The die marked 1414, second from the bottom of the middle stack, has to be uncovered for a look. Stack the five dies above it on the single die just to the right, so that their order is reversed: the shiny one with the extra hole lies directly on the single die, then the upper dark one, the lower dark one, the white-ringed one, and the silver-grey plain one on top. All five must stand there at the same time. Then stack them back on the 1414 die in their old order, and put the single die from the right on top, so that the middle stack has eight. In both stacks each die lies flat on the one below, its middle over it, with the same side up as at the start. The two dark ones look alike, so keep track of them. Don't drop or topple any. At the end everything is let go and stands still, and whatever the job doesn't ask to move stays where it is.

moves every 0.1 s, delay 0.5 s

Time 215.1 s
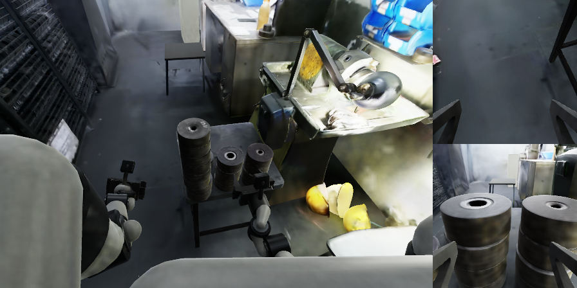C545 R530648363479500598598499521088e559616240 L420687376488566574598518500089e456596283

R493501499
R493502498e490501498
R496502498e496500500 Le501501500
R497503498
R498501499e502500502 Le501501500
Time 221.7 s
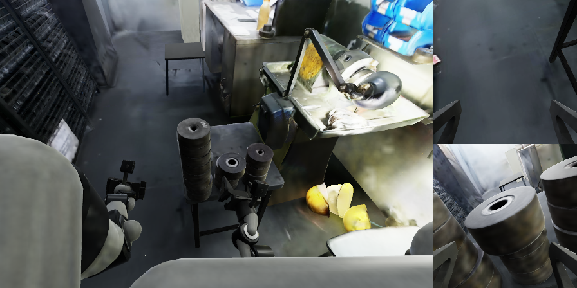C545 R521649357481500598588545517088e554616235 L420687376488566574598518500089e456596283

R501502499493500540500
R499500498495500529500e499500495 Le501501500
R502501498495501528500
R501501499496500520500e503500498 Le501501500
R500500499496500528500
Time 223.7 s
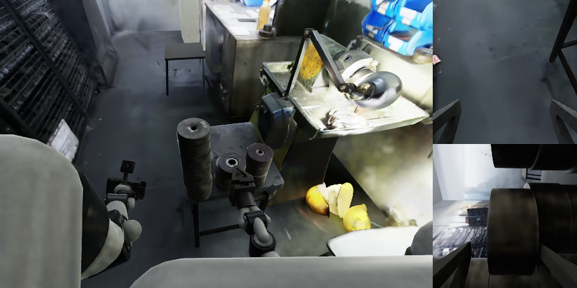C545 R520648363480500598501600500051e552616237 L420687376488566574598518500089e456596283

R498480511
R500483510
R500485508
R500486506503500501490
R500486506503500501490
R501487506503501501490
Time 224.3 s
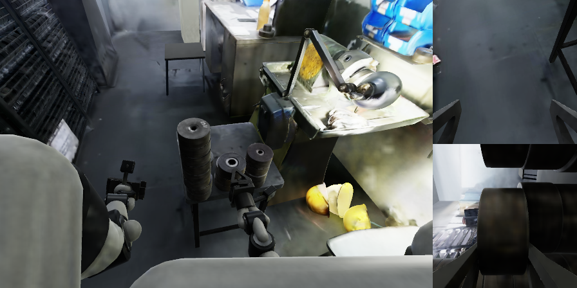C545 R520649364480502598501600498042e552616238 L420687376488566574598518500089e456596283

R501487506504501501490
R500488506503500501490
R500488505503500501490
R500489505503500500490
R501489505504500500490
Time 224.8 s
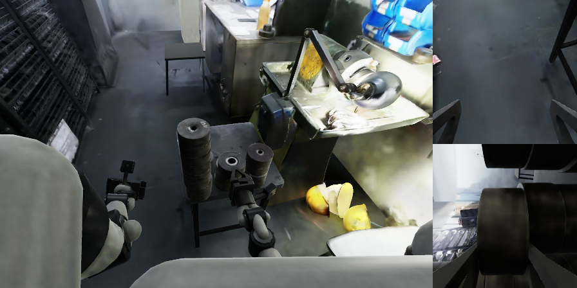C545 R520649364480505598501600495042e552616238 L420687376488566574598518500089e456596283

R500490504503500501490
R500490504503500501490
R500490504503500500490
R500491504503500500490
R500491503503500501490
R500493502
R500495502
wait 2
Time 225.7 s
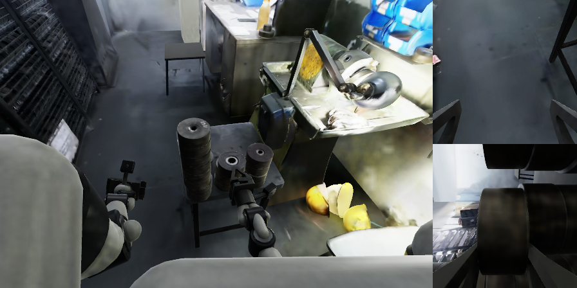C545 R520648365480505598501600495042e552616238 L420687376488566574598518500089e456596283

hold
hold
R500497498
R500492497
R501480492
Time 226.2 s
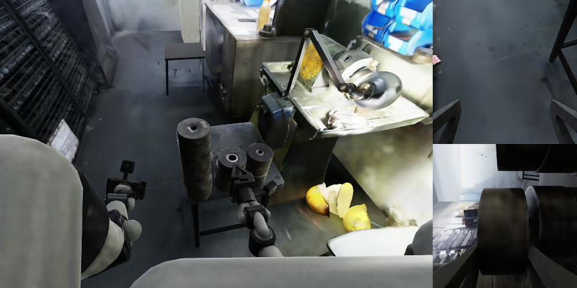C545 R520646366481502598501600498042e552616238 L420687376488566574598518500089e456596283

R500473487
R503469480
R507469476
R520484486497500498490
R529499499497499498490
R528510504496499498490
R530510507497500498490
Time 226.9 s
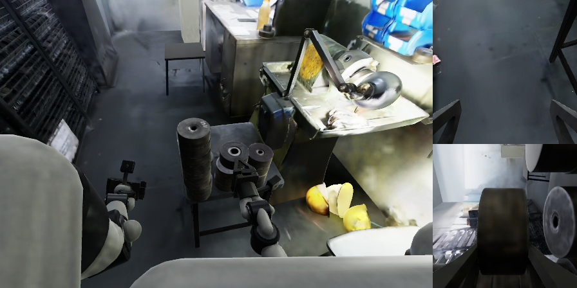C545 R521635364481500598499600500042e553616235 L420687376488566574598518500089e456596283

R529505510
R526503511
R524507510
R519511508
R515512506
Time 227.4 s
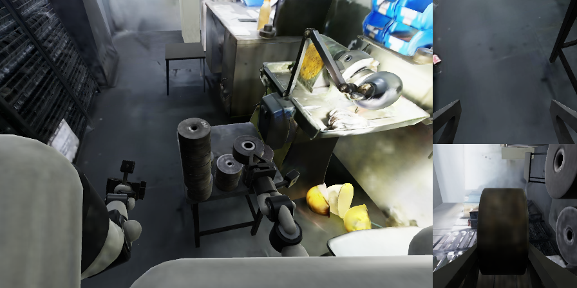C545 R533627362482502598500600498042e559615231 L420687376488566574598518500089e456596283

R514510505
R513506505
R510503504
R509504503
R506507502
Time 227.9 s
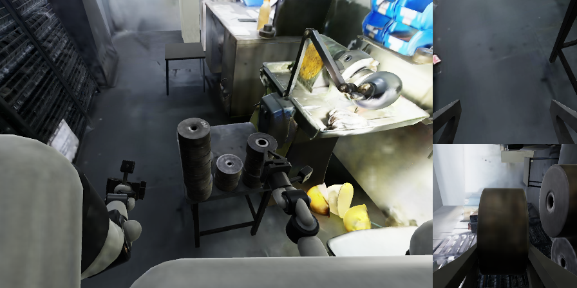C545 R544629367482502598500600498042e563615235 L420687376488566574598518500089e456596283

R505510502
R506511502
R506510502
R506505502
R506501502
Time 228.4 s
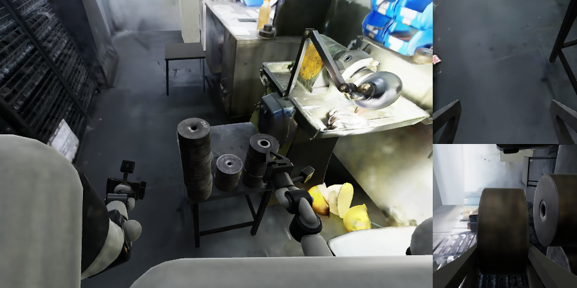C545 R546631369481501598499600498042e564615237 L420687376488566574598518500089e456596283

R506499501
R506500501
R505501501
R503502500
R501502499
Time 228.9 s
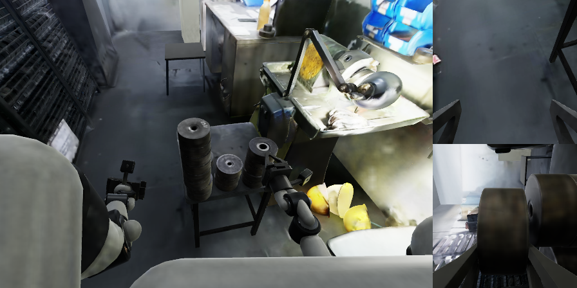C545 R546635369480503598500600497042e565615238 L420687376488566574598518500089e456596283

R500502499
hold
hold
hold
hold
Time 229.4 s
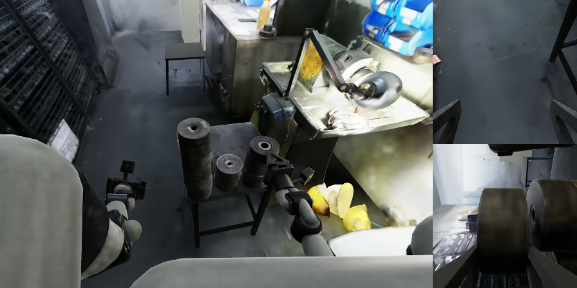C545 R547634370481502598500600498042e565615238 L420687376488566574598518500089e456596283

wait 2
R503503499
R505505498
R504511498
R502516498
R500517497
R499514496
R499512496
R499515494
R499514494
R499513495497500499490
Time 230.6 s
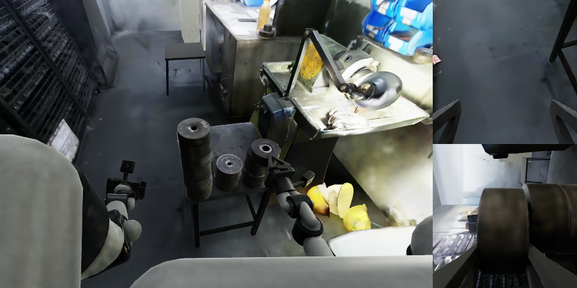C545 R549638369481502598500600498042e566615238 L420687376488566574598518500089e456596283

R499513495497500499490
R499513495497500499490
R499513495497500499490
R499513495496500500490
R500513495496500500490
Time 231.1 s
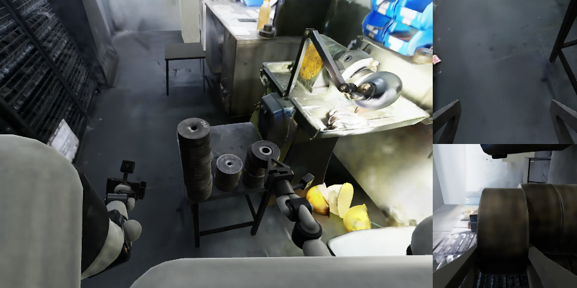C545 R549639369481499598500600501042e566615238 L420687376488566574598518500089e456596283

R500512495497500500490
R500512495497500500490
R500512496497500500490
R500511496497500500540
R500511496497500500540
R500514496495500499539
R501519495494500499519
R501515496496500499506
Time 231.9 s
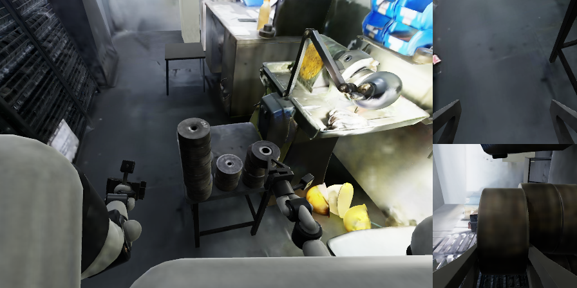C545 R549639369481499598500600501042e566615238 L420687376488566574598518500089e456596283

R500510497
R500507498
R500504499
R502500492
R503499486
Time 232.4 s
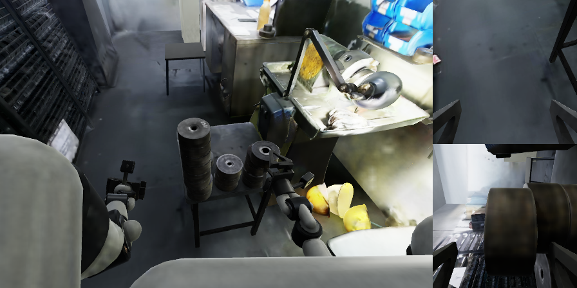C545 R549638369481498598500600502088e565615238 L420687376488566574598518500089e456596283

R503498484
R502499490
R501500492
R502500492
R503500491
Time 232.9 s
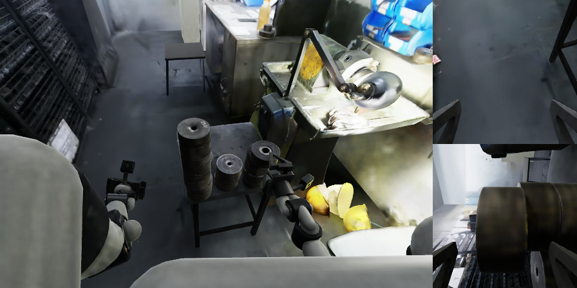C545 R549639368481500598500600500088e565615237 L420687376488566574598518500089e456596283

R502500491
R502500491
R502500492
R501500495503500478500
R500500498507500456500
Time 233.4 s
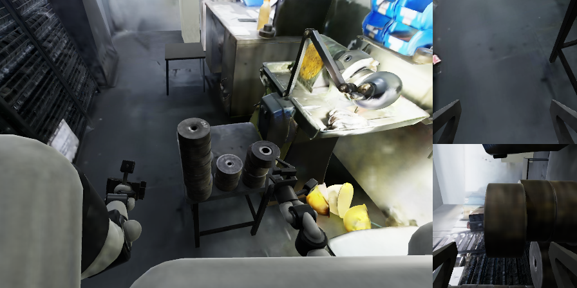C545 R550639363481500598500600500088e566615232 L420687376488566574598518500089e456596283

R499498499510499448500
R498498499510498448500
R500496502510499447500e510498506
R500500501509500447500e509498507
R500500500509500448500
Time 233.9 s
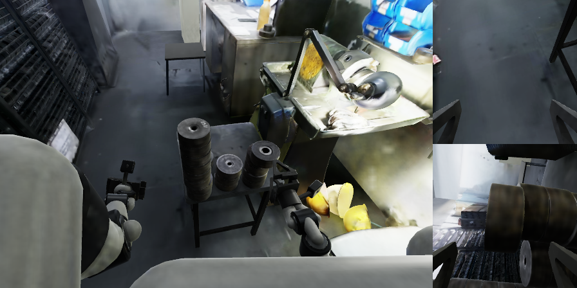C545 R551639360482502598522598502088e568614229 L420687376488566574598518500089e456596283

R499500501509499447500
R500499501506499469500
R500499501502499492500e499501501
Re495502498
hold
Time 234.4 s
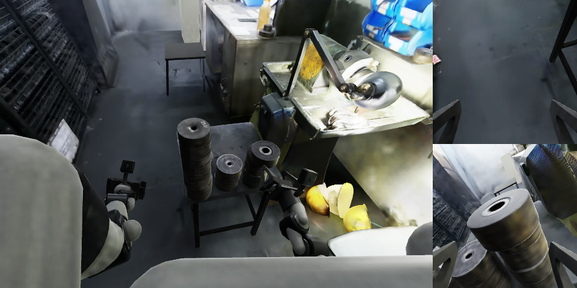C545 R551638359482500598592537517088e573613231 L420687376488566574598518500089e456596283

hold
hold
R497501507500499500481
R496501514500500500481
R495500516500500500490
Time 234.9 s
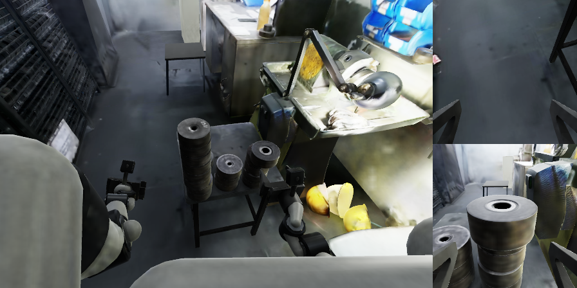C545 R551638360481500598598500519088e577612233 L420687376488566574598518500089e456596283

R495495516e487505511
R496497512e487505507
R497500509
R500501508
R499499510
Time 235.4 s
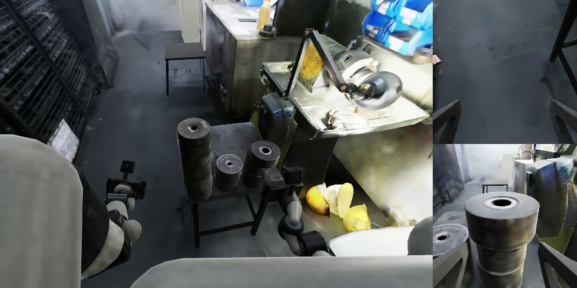C545 R550639362481501598598500519068e575612235 L420687376488566574598518500089e456596283

R498497513
R497498516
R496498519e489503516
R495497522e488502519
R493497520
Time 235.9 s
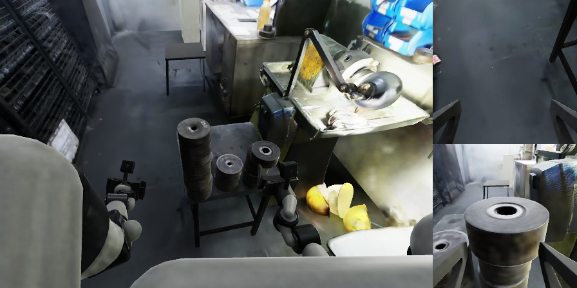C545 R548639366481500598598501519068e571614239 L420687376488566574598518500089e456596283

R496497518
R498497511
R499497506
R500497496499500499500
R502497489498500499500
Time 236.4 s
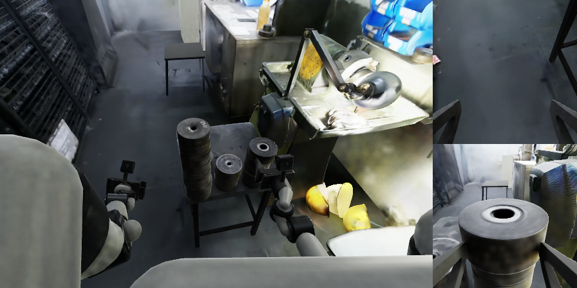C545 R547639373481500598598500519069e568614244 L420687376488566574598518500089e456596283

R499503476497500499520
R496510465496500499520
R495516467495500500512
R486519480497500500500
R477521490497500499500e481504496
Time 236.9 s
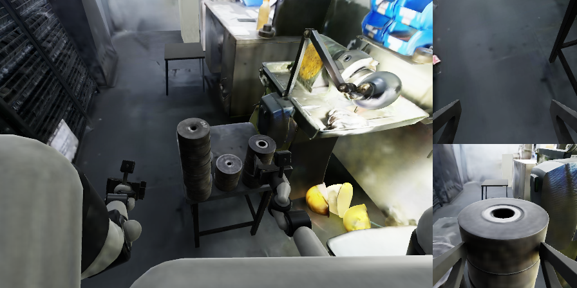C545 R546639376481502598598500519069e567614246 L420687376488566574598518500089e456596283

R470522494e475505500
R481513497
R479517495498501501500
R478517496498501500500
R476519496497501500500
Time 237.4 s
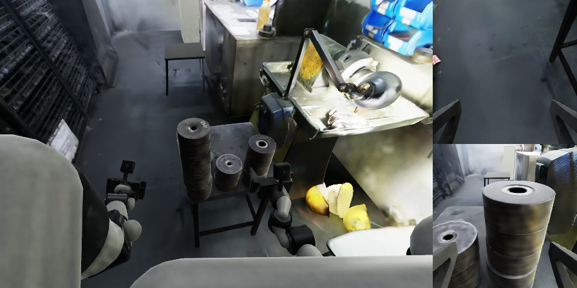C545 R543643365480507598598499520088e568614237 L420687376488566574598518500089e456596283

R480514498e478502501
R492506500e481502499
R491504499
R491509497499500500500
R491512496
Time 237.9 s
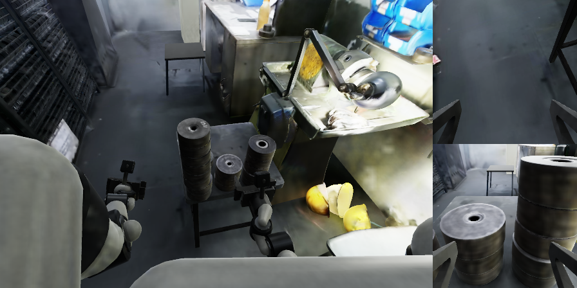C545 R531652362480511597598499520088e559616238 L420687376488566574598518500089e456596283

R496504499e495501500 Le501501500
R496502499499501501500e493501499
R495503499
R496504498e502500501 Le501501500
R496504498
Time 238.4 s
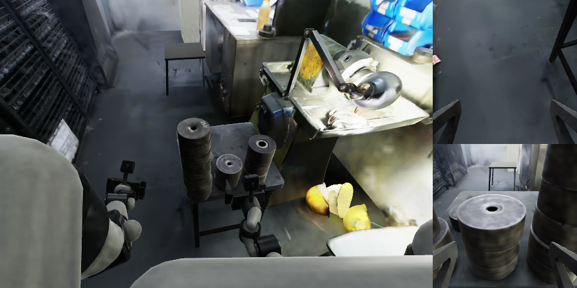C545 R525656362480512597598499520088e553616239 L420687376488566574598518500089e456596283

R495505498
R499503500e502500502 Le501501500
R498502500
Re503500502 Le501501500
R499502500500501499500
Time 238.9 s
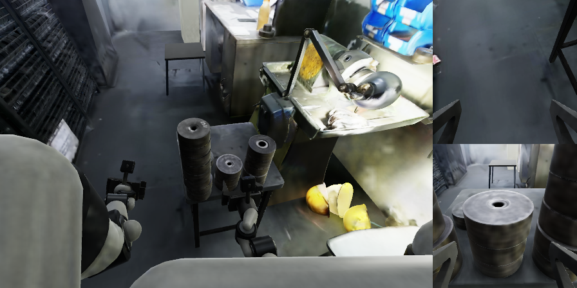C545 R522657361480513597598500520088e551616239 L420687376488566574598518500089e456596283

hold
hold
hold
hold
hold
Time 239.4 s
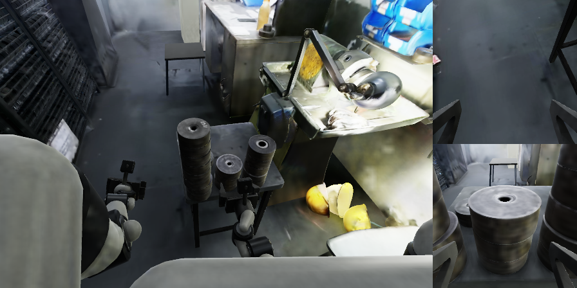C545 R520659361481514597598501520088e551616240 L420687376488566574598518500089e456596283

hold
R499501509
R497500519
R497498527
R497493520e491499516 Le501501500
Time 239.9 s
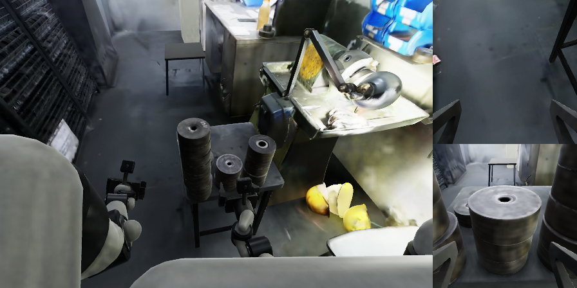C545 R520659361481514597598500519088e551616241 L420687376488566574598518500089e456596283

R498495520e490498515
R496499515
R496500514
R498497511
R499497509
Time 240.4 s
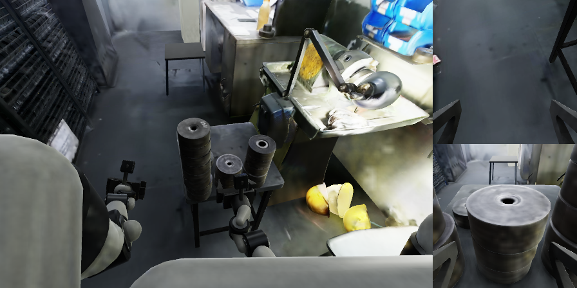C545 R518660367481514597598499520088e550616247 L420687376488566574598518500089e456596283

R498499505
R498498504
R497498503500499501483
R497498503500499501483
R498497503500499501484
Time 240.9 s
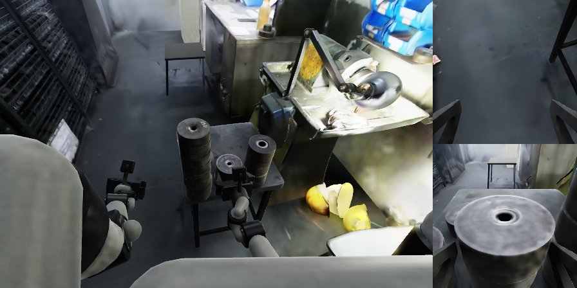C545 R518660373481514597598499519088e547615253 L420687376488566574598518500089e456596283

R498497503500499501485
R498498498500499501485
R498499493
R501499488
R501497484
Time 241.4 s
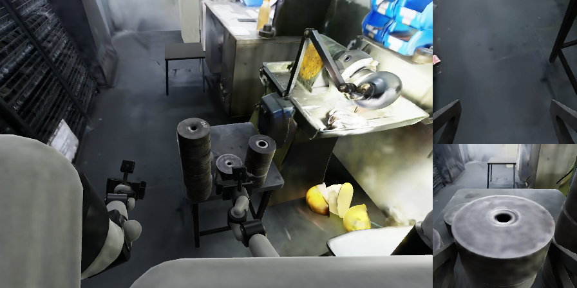C545 R518660373481514597598499519088e547615253 L420687376488566574598518500089e456596283

R501496484
R501495486
R501495490
R501495493
R501496496502501501514
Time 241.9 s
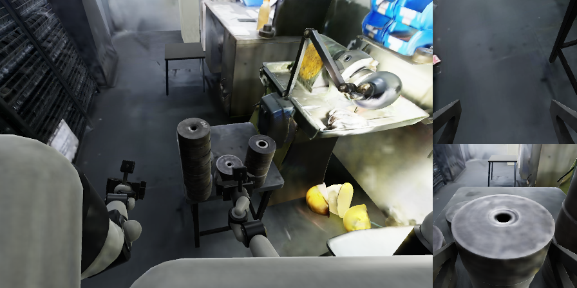C545 R518660371481516597598499520088e547615251 L420687376488566574598518500089e456596283

R501495498e502501497 Le501501500
R501495498
R502499491
R503500491e506501492 Le501501500
R504504487
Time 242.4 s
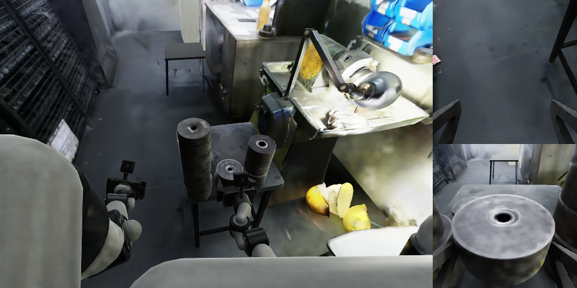C545 R518660367480516597598499520088e549616246 L420687376488566574598518500089e456596283

R505505486
R504504489e505501491 Le501501500
R503503490498501504500
R504502490498502507500
R503503489499502507500
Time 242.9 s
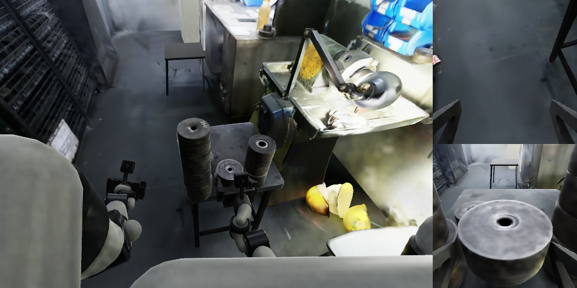C545 R518658365480514597598500520088e550616244 L420687376488566574598518500089e456596283

R501506488498501507500
R502504492499500505500e505500494 Le501501500
R503502493499501504500
R502503493499501503500
R501501495e504500497 Le501501500
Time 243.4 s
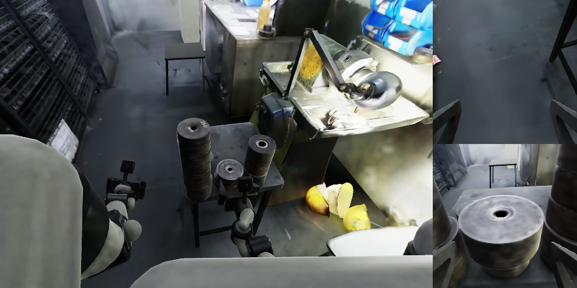C545 R520658361481514597598505519088e551616240 L420687376488566574598518500089e456596283

R501502496e509500500 Le501501500
R502502497496503520500
R504500499496503520500e500500497 Le501501500
R501499499499501508500e506500500 Le501501500
R502502498496504520500
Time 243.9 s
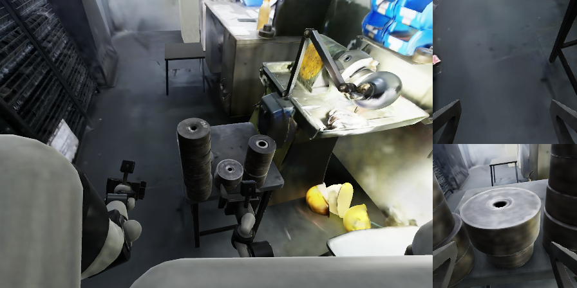C545 R520660358480514597598513518088e552616238 L420687376488566574598518500089e456596283

R502502498496504520500e500500498 Le501501500
R500501498499501508500e506500501 Le501501500
R502502498496504520500
R503501499496504520500e502500498 Le501501500
R501501498495504528500
